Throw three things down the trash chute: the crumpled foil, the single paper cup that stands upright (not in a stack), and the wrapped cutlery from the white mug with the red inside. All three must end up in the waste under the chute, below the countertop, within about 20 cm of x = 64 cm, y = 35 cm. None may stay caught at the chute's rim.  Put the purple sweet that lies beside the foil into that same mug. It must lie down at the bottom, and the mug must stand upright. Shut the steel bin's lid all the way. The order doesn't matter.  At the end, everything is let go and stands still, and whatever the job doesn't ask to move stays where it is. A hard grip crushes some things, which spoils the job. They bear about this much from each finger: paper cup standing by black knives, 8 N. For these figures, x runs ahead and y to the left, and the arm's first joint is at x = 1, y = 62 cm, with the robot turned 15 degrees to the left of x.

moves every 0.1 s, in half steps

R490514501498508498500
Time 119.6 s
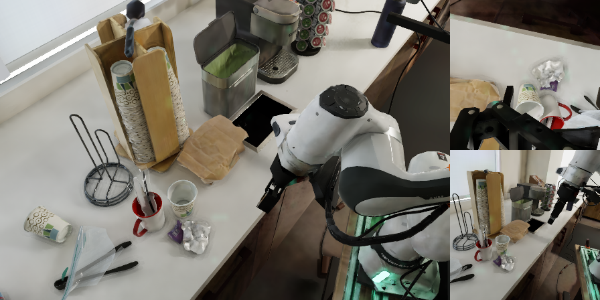C551 R519673362477597511454499411089e652596333

R478528502496514498500
R466542503496524496500
R456554504494528497500
R450558506493532495500
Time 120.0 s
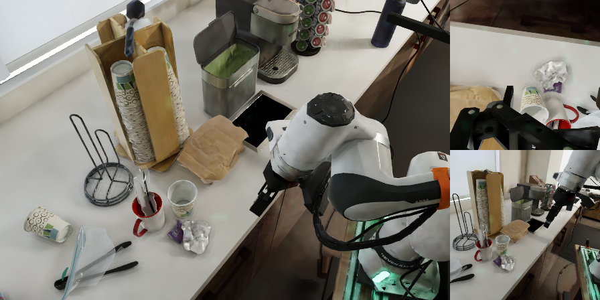C551 R516678362479597511446498416089e646592334

R447558509493534495500
R444554507491534495500
R442552505491534495500
R442550505491534495500
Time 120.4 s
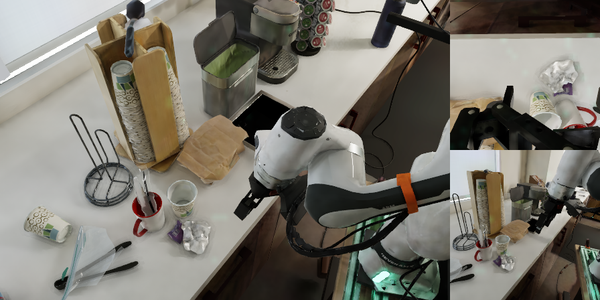C551 R510687363483598512434497425089e634587334

R440550505491534495500
R440552503491534495500
R440552503491534495500
R440554505491534495500
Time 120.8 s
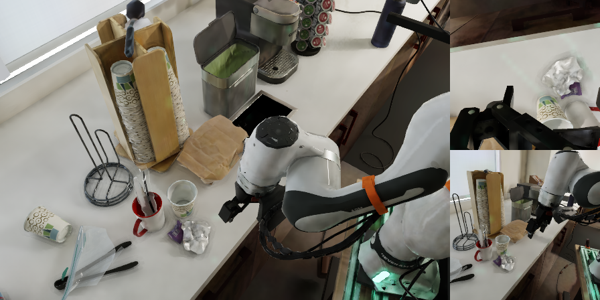C551 R504695363487599510423496436089e620583337

R438554508491534495500
R439554509493534495500
R439554509493534495500
R439554509493532495500
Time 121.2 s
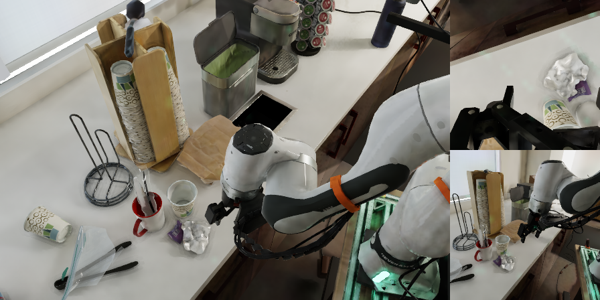C551 R498703363491599508414496449089e607582342

R438554508494532497500
R439556509494532497500
R440556507494534497500
R440556507493534495500
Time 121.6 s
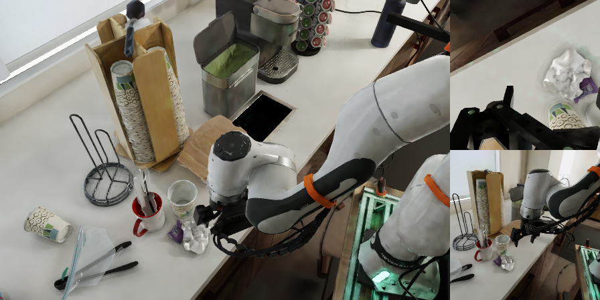C551 R491711364494600506407497463089e594582349

R438556508493534495500
R438556508491532495500
R438556508492532497500
R450542506494524499500
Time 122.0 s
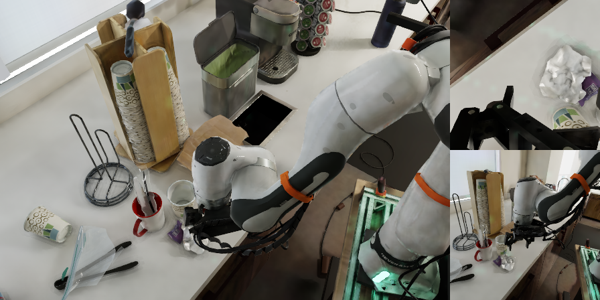C551 R485719364497600503403498477089e583585357

R454536506496522498500
R461530508498520498500
R463526509498520498500
R469524509498516498500
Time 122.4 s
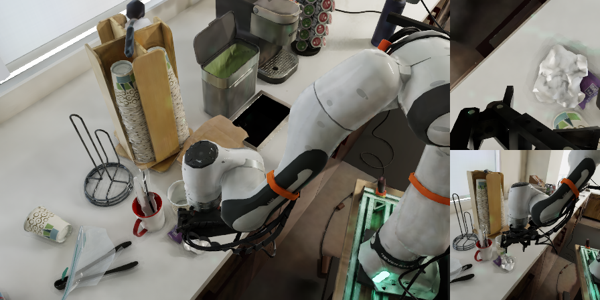C551 R481724365499600501401499486089e577588362

R471520509498514498500
R475518508500512498500
R474516506500512498500
R476516506500512498500
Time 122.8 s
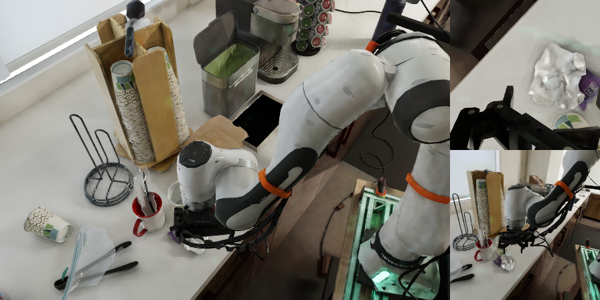C551 R479727365499600500400499491089e573590364

R478516504500512498500
R480512504502510498500
R484508503502506500500
R488502503
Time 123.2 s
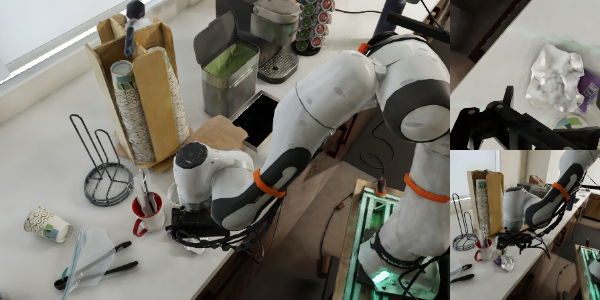C551 R477729365500600498400500495089e571592366

R490500505
R490498505
R490498505
R492498503
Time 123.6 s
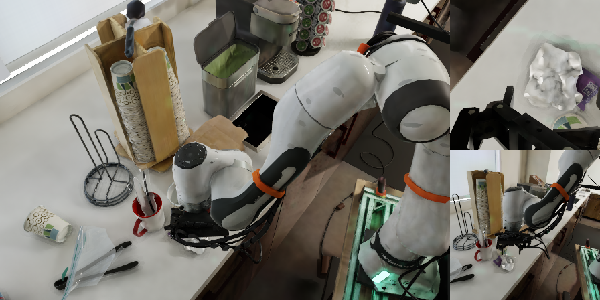C551 R476729366500600499400500495089e570592366

R496500502
hold
hold
hold
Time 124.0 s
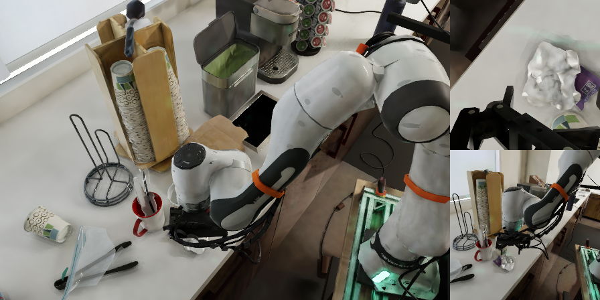C551 R476729366499600500400499496089e570592366

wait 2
R496514498
R490528497500496498500
R486546495
R483556493500494500500
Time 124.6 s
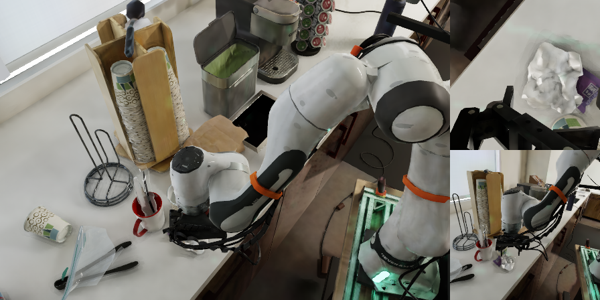C551 R475732366501600501400501494089e568594367

R481558494
R483556493
R486538495
R488532497
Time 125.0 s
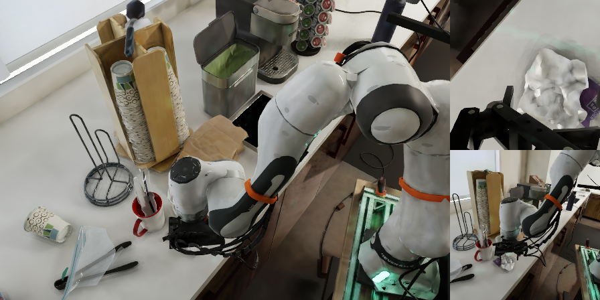C551 R474740365501600501400501493089e563598369

R490524499
R492522499
R492518499
R494518497
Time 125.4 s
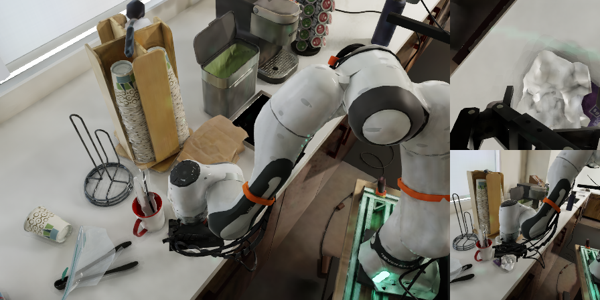C551 R473743365501600501400501493089e560600370

R494518497
R494520499
R494520499
R494514499
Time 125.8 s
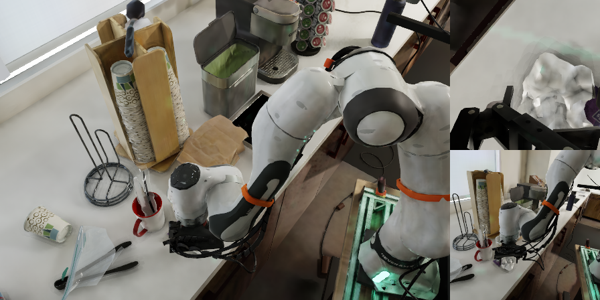C551 R473746365501600501400501493089e559601370

R494508499
R494502499
R494500499
R496498498
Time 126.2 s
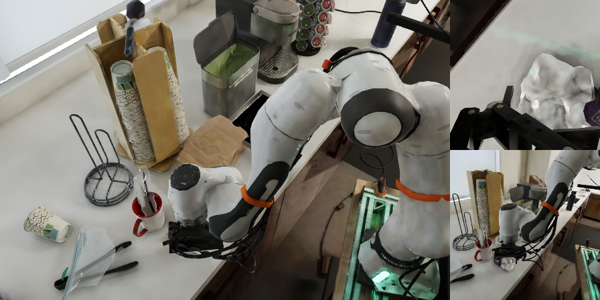C551 R473747365500600500400500493089e558602370

hold
hold
hold
hold
hold
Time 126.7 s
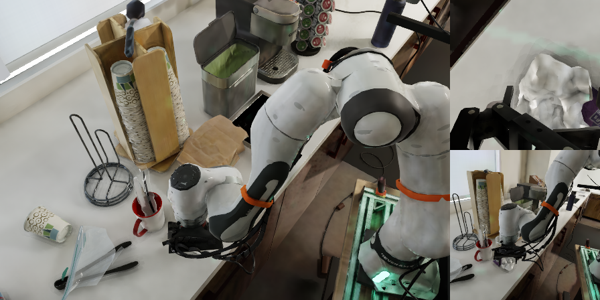C551 R472747365500600500400500493089e558602370

R502500500500500500460
R502500500500500500460
R502500500500500500460
R502500500500500500460
